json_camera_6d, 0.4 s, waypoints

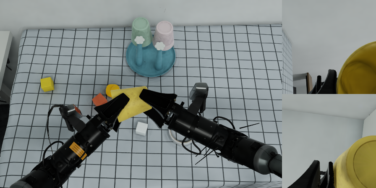R 11 18 620, -88 -46 13, 0 29 96, 100. L -41 23 619, 69 -70 19, 0 -26 -97, 73. Camera 845, 0 -41 -91
{"right": {"position": [0.011, 0.018, 0.620], "rotation": [0.476, -0.841, 0.256, -0.004, 0.289, 0.957], "gripper": 0.100}, "left": {"position": [-0.041, 0.023, 0.619], "rotation": [-0.720, -0.671, 0.177, 0.004, -0.259, -0.966], "gripper": 0.073}}

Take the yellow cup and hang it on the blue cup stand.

{"right": {"position": [0.001, 0.010, 0.624], "rotation": [0.483, -0.839, 0.250, 0.006, 0.288, 0.958], "gripper": 0.100}, "left": {"position": [-0.041, 0.023, 0.619], "rotation": [-0.720, -0.671, 0.177, 0.004, -0.259, -0.966], "gripper": 0.068}}
